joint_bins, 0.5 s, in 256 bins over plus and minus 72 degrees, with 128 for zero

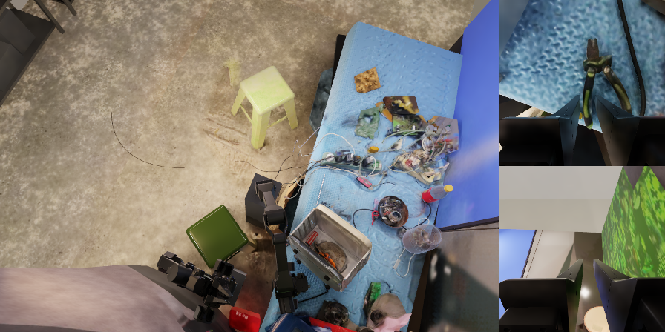R joints 0 4 51 -1 0 0, 46 -229 520, 69 0 72, 0 -100 0, 14. L joints -59 126 95 -54 -18 -83, 270 -120 18, 31 8 -95, 41 -91 6, 19. Camera 72 -128 1578, -11 27 -96, 92 38 0

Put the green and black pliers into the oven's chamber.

128 128 128 128 128 128 43 128 128 129 127 129 128 0
